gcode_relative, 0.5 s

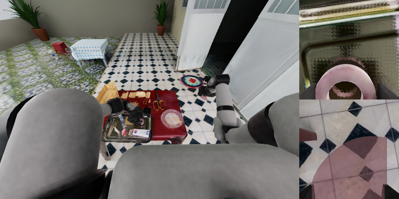R 593 -354 77, 50 -6 -87, -13 -99 -1, 51. L 392 116 28, -8 -36 -93, -98 18 1, 46. Base. Camera 65 61 580, 69 -1 -72, -1 -100 0

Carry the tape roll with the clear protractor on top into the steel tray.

T1 G91 G1 X0.0 Y0.0 Z0.0 A0.0 B0.0 C0.0 S46.7
T2 G91 G1 X0.4 Y-1.3 Z-7.0 A-0.1 B-0.1 C-0.1 S58.8
